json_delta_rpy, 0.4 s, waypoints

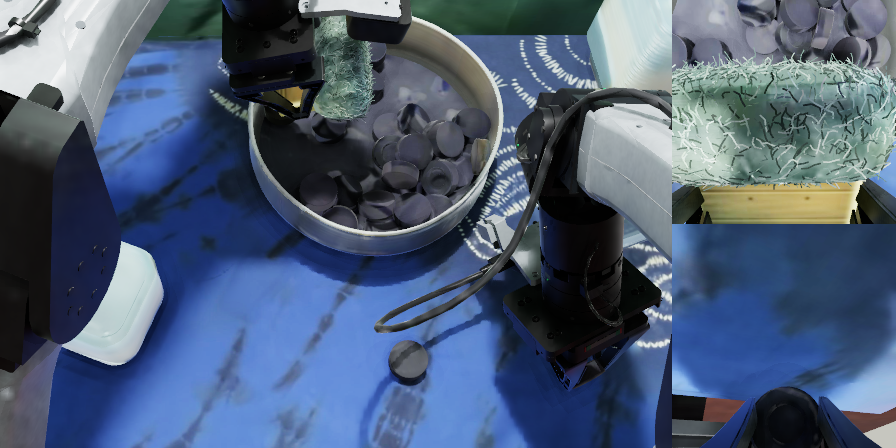R 173 -243 42, -38 -23 -90, 42 -90 5, 31. L 390 -9 153, -1 -25 -97, -100 -2 2, 68. Camera 1 0 715, 41 -6 -91, -3 -100 5

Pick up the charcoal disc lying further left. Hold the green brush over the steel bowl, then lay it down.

{"right": {"position": {"x": -7.0, "y": -8.5, "z": -15.9}, "rotation": {"roll": 0.5, "pitch": 3.6, "yaw": 4.7}, "grip": 0.00}, "left": {"position": {"x": -0.2, "y": 0.8, "z": -0.6}, "rotation": {"roll": 0.1, "pitch": -0.6, "yaw": 0.6}, "grip": 0.28}}
